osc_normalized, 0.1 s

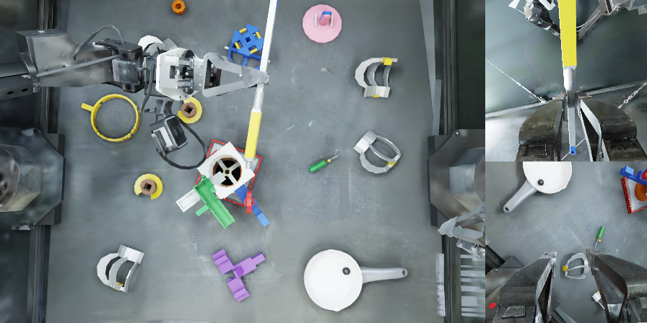R -79 -291 245, -18 41 -89, 58 78 24, 30. L 126 -15 297, -19 -97 16, 28 -21 -94, 6. Camera -4 6 721, 6 0 -100, 0 -100 0

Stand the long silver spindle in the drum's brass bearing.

[0.000, 0.000, 0.000, 0.000, 0.000, 0.000, -0.01, -0.058, 0.018, 0.007, -0.033, -0.159, -0.042, 1.00]
